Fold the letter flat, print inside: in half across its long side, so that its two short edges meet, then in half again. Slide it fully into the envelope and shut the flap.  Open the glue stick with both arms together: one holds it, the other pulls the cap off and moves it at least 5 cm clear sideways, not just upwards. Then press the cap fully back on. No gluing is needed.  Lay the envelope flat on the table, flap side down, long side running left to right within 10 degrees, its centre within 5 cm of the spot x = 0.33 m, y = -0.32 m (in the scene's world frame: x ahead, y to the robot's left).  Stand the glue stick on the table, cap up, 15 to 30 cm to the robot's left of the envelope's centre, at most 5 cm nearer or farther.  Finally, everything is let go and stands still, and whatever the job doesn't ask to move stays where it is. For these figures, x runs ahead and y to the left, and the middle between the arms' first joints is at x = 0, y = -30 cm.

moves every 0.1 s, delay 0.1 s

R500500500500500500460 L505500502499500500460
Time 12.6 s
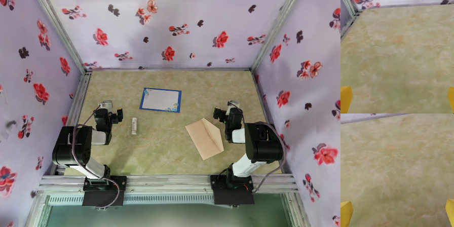C558 R581722392508546588599506489093 L416719387482543589598510515093

R500500500500500500460 L511501505498499499460
R500500500500500500469 L523501511495498498460
R500500500500500500489 L532499518494496497460
R500500500500500500494 L536498523493494496460
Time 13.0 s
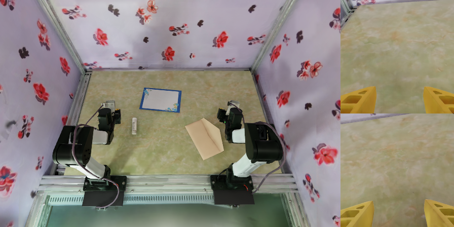C558 R581722392508546588599506489044 L423719389485546587599509512025

L534501522491492496475
L532506518489491496493
L531508516488490497500
L532508515488490497500
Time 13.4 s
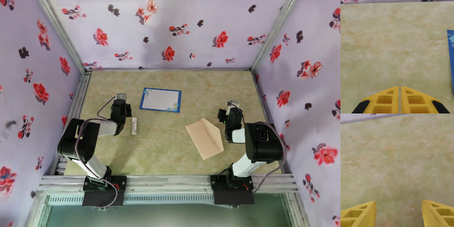C558 R581722392508546588599506489044 L437718397485553584599506514000

L532508515488491497500
L520507508491492498500
L520507508491492498500
L523508509490492499500
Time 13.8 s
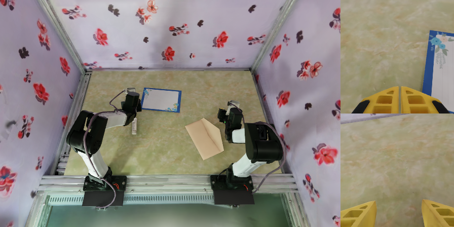C558 R581722392508546588599506489044 L447720402484560578598504518000

L534506516490492498500
L525504510492494499500
L523505507491493499500
L523507507489492500500
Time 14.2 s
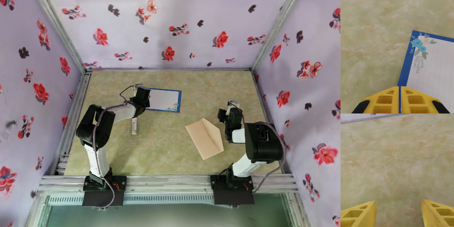C558 R581722392508546588599506489044 L457720407484566573598501521000

L532507514489492499500
L524506507491494500500
L522508504490494501500
L522510505489494501500
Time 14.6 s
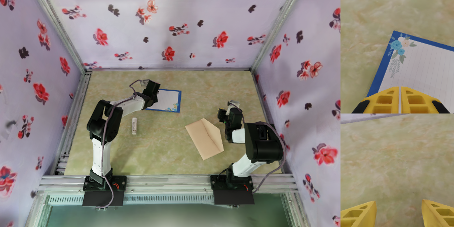C558 R581722392508546588599506489044 L468720413484572568597500524000

L530509511489494500500
L522508504491495501500
L517512499491495501500
L513515497490495502500
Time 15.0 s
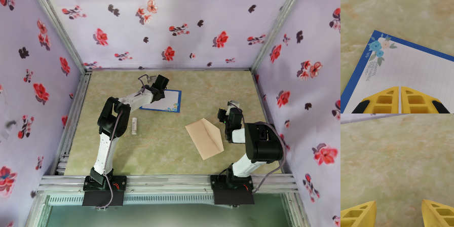C558 R581722392508546588599506489044 L477721418483576563596499527000

L514515501491496501500
L514515499492497501500
L509512495493498502500
L507512495494498501500
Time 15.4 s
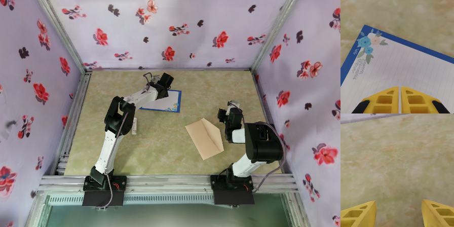C558 R581722392508546588599506489044 L481723420482579559595499530000

L507512496495498501500
L507513497495499501500
L508514497495499501500
L507512496496499501500
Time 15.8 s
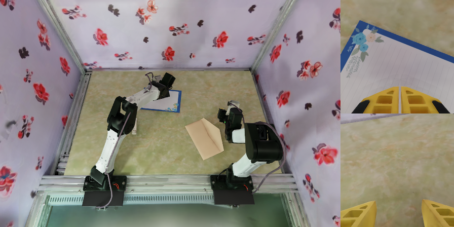C558 R581722392508546588599506489044 L482725421482580557595500531000

L505512496496499501500
L503513495497500501500
L503511496497500501500
L502510496
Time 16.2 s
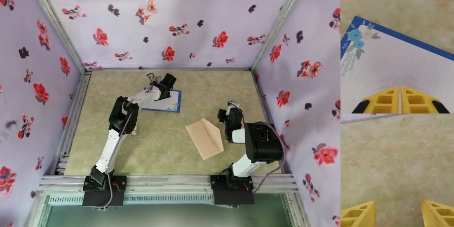C558 R581722392508546588599506489044 L483727421482581556595500531000

L502510496
L502510496
L502510496
L502510496
L502508496
L502505497
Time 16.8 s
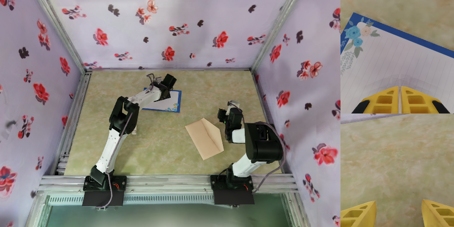C558 R581722392508546588599506489044 L483729420481582555595501531000

hold
L500497500
L500497501
L500498501
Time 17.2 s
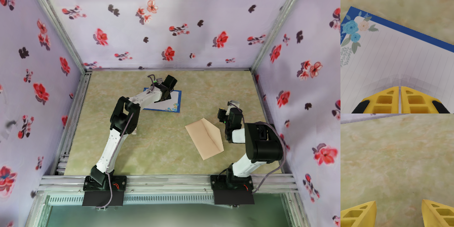C558 R581722392508546588599506489044 L484729420481582554595501531000

hold
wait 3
L501501501
L503502501
L506503502
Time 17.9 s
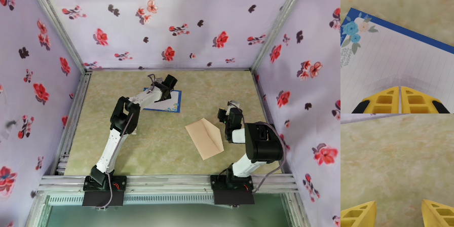C558 R581722392508546588599506489044 L484729420481582554595501531000

L509504502
L508508502
L506511500
L501513499
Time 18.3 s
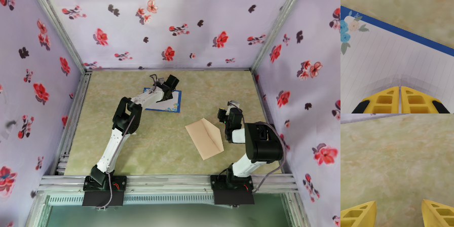C558 R581722392508546588599506489044 L487732421482582554595501531000

L500512501
L500508502
L500509502
L500509502
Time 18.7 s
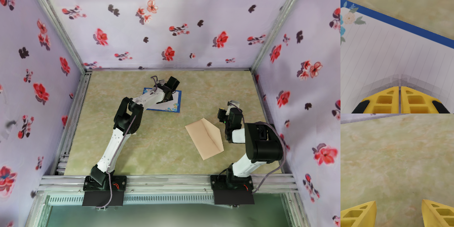C558 R581722392508546588599506489044 L487734420481583553595502531000

L500510502
L500512501
L499513500
L498514499
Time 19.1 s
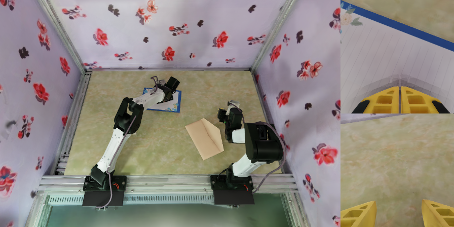C558 R581722392508546588599506489044 L487735421482582554595501531000

L498512499
L498509499
L498508499
L498508499
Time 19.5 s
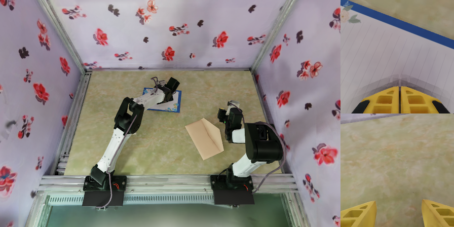C558 R581722392507546588599506489044 L487736421482582554595501531000

L498508499
L498508498
L498507497
L497507496
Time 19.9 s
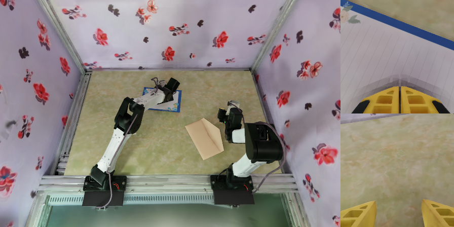C558 R581722392507546588599506489044 L488736422481581556595500531000

L497507495
L497507495
L497507495497500501500
L497508495497500501500
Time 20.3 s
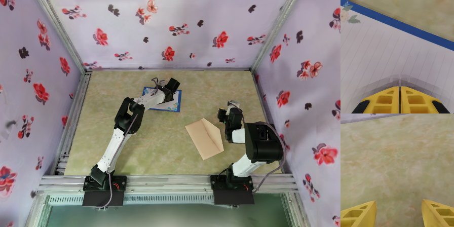C558 R581722392507546588599506489044 L488736422481580556595500532000

L496511491495500501500
L495515488493501502500
L494519480491501502500
L494523472489501503500
L494522462489501503500
L495522452488502503500
L495521444487502504500
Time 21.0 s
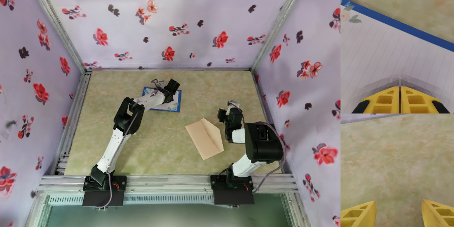C558 R581722392507546588599506489044 L487736420481579559594498533000

L497520442487502504500
L498520442487502503500
L497520444487502503500
L496519453487502503500
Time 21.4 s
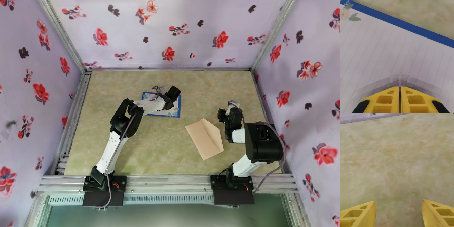C558 R581722392507546588599506489044 L488736409480578559594499533000

L496519458487502503500
L496519460487502503500
L496518459487503503500
L496518459487503503500
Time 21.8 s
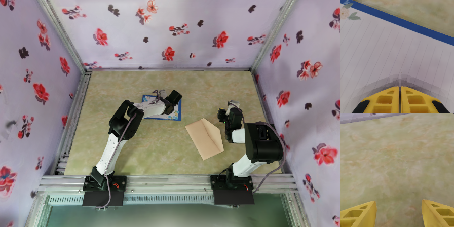C558 R581722392507546588599506489044 L488736404479578559594499534000

L496518462486503503500
L495518464486503503500
L495518465486503503500
L495518463486503503500
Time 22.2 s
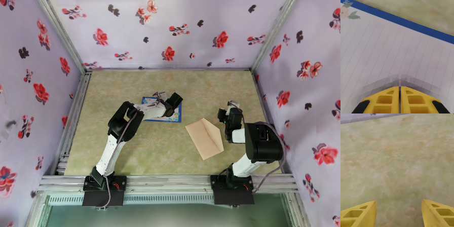C558 R581722392507546588599506489044 L489736401480578559594499534000

L495518464486503503500
L495518467486503503500
L494518469486503503500
L494518471486504503500
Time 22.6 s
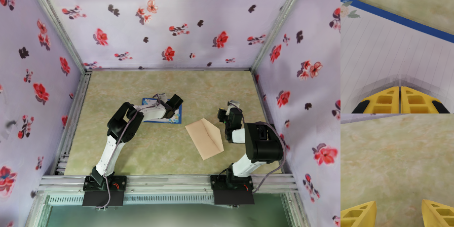C558 R581722392507546588599506489044 L489736399480578559594498534000

L494518471486504504500
L494518472486504504500
L494518472486504504500
L494518472486504504500
L494518472486504504500
L495512477488503503500
L497506482490503503500
L498497486491503502500
L500487491493503502500
L500479491493503502500
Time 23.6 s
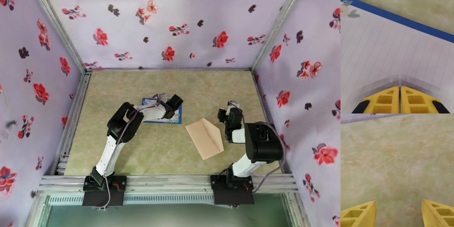C558 R581722392507546588599506489044 L489736398480578559594499534000

L500472492494503501500
L501469494496502500500
L502465497
L503465499
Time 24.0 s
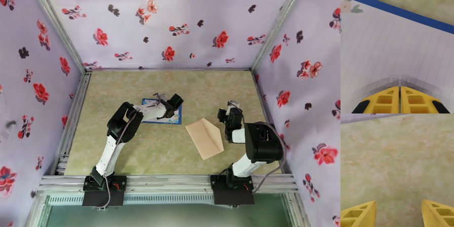C558 R581722392507546588599506489044 L488736396478582553594504533000

L505466502501502497500
L505466503502502497500
L506466504503502497500
L506467505504502497500
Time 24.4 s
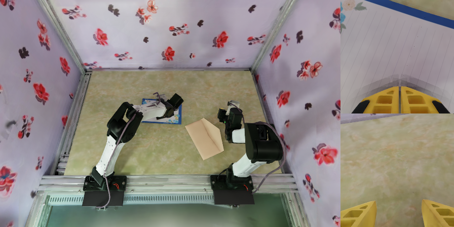C558 R581722392507546588599506489044 L488735395477583552594505533000

L506467505504501496500
L506470505504501497500
L504480503502501498500
L501493500
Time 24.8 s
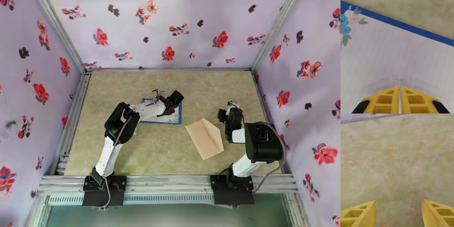C558 R581722392507546588599506489044 L490726397481581556595500533000

L498504497
L498506497
L499506499
L500505499
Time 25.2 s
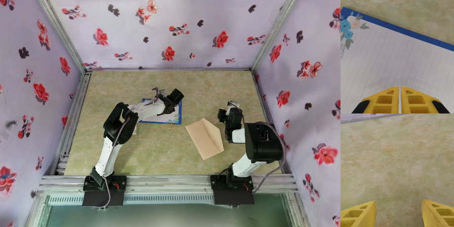C558 R581722392507546588599506489044 L489726397481581555595501532000

L499505499
L499505499
L499505499
L499505499
L499504499
L499505499
L499505499
L499505499
L499505499
L499504499
L499504499
L499504499
R495500500498500500500 L496504498499499499500
R490501500495499501500 L494504496499497497500
R478501500490498502500 L489502494499493492500
R469498503486499502500 L487496496500489487500
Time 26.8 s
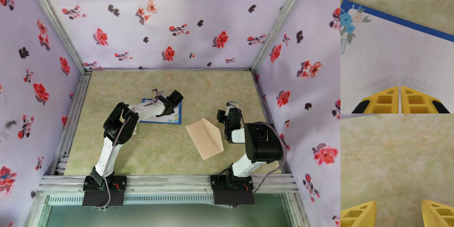C558 R578725391505552585599505491044 L487730393479583551595504532000

R462493504484499503500 L485488497502486481500
R461496501480501503500 L483478500504483477500
R476502496482503502500 L489472506507485479500
R477506492480503501500 L492472507507484478500
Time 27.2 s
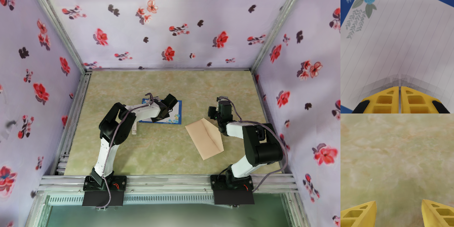C558 R563721394497563578600508497044 L480733388483588545590496543000

R474509491478503500500 L492477505506484477500
R477506493481503500500 L492480504505486481500
R473508493480502500500 L489479504505485480500
R474512490477502500500 L490478504505484478500
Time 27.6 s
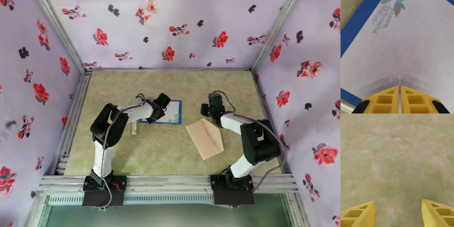C558 R554721394495574567599510497044 L477732386489590543583485553000

R478511491480502499500 L492479504505487481500
R473509491479501500500 L490478505505485480500
R470509488477501500500 L491478504506484478500
R475508490480500500500 L492479504505487481500
